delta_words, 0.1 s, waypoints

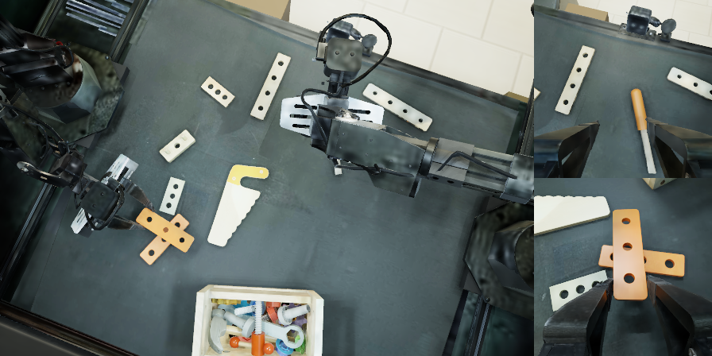R -230 729 62, 65 65 -40, -53 2 -85, 30. L 96 650 237, 4 87 50, 100 0 -9, 49. Camera 779, 0 98 18, 100 0 0

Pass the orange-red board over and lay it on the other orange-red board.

R left 8 down 10 near 15 tipnear 2 tipright 5 close 15 L right 2 down 3 near 2 tipright 1 open 1
